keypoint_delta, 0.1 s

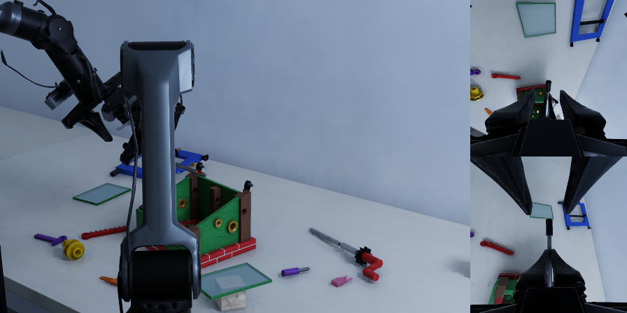R -166 432 1374, -20 74 64, 59 -43 68, 8. L -235 392 1406, 47 87 14, 58 -43 69, 48. Camera 577, 0 31 95, 100 0 0

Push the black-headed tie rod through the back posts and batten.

R499499499504496506495503495 L506512502504497503498501497
